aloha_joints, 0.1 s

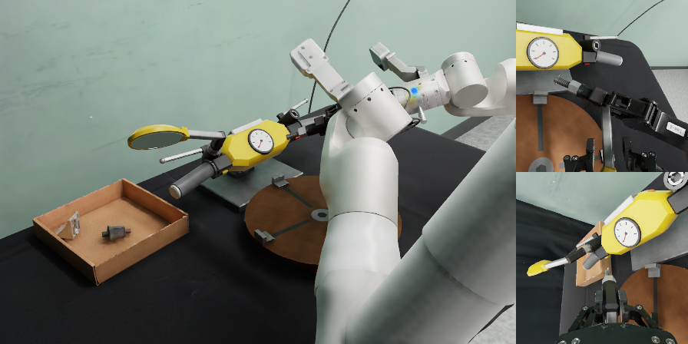R joints 36 53 -55 -111 123 3 -21, 500 -68 180, 69 62 -37, 3 -54 -84, 18. L joints -23 22 42 -119 -89 36 53, 434 -47 190, 62 -57 -54, -28 -81 52, 34. Camera -103 646 613, 64 -58 -50, -67 -74 0
[-0.405, 0.383, 0.732, -2.071, -1.557, 0.622, 0.926, 0.48, 0.631, 0.926, -0.960, -1.939, 2.140, 0.049, -0.369, 0.26]

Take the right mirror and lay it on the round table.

[-0.412, 0.376, 0.733, -2.053, -1.555, 0.622, 0.919, 0.48, 0.631, 0.925, -0.960, -1.939, 2.140, 0.049, -0.369, 0.00]
